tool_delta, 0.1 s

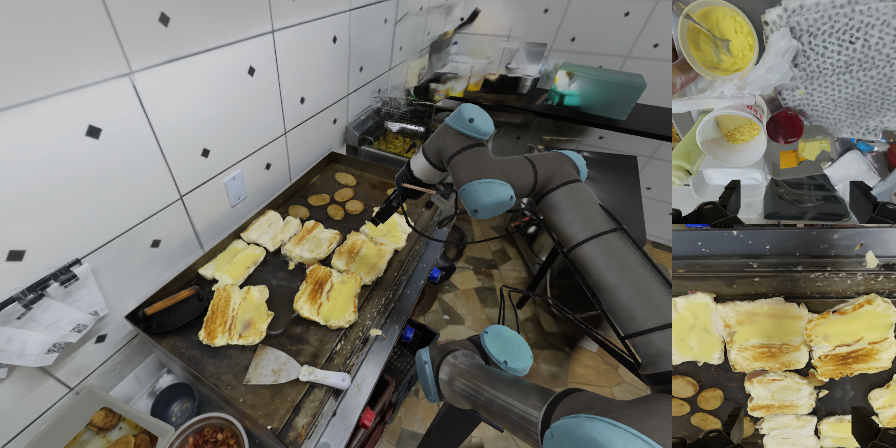R 116 487 606, -40 88 27, -52 2 -85, 87. L -497 473 -356, -43 86 27, -51 1 -86, 87. Camera 904, 0 65 76, 100 -1 0

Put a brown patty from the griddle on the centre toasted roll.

R495490508500501501500
